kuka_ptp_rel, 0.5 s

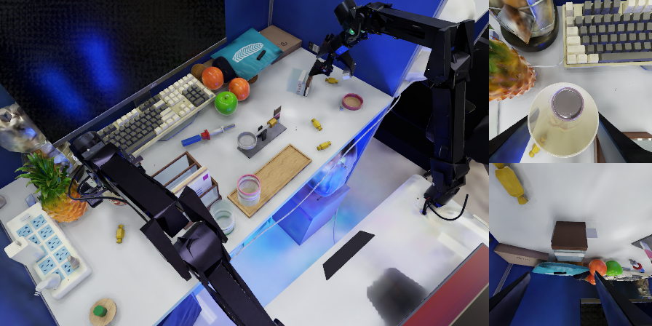R joints -11 123 109 -47 -19 143, 534 -345 110, 48 23 -85, -50 86 -5, 88. L joints 8 125 108 -40 1 2, 548 386 80, 50 5 -87, 11 -99 0, 79. Camera 18 368 766, 44 -35 -83, -62 -78 0

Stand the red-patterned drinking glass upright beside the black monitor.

R: PTP_REL {A1 -0.08, A2 0.02, A3 0.17, A4 -0.26, A5 -0.18, A6 0.01}
L: PTP_REL {A1 0.09, A2 0.00, A3 -0.08, A4 0.07, A5 0.02, A6 0.04}
L: GRIP(38.4)
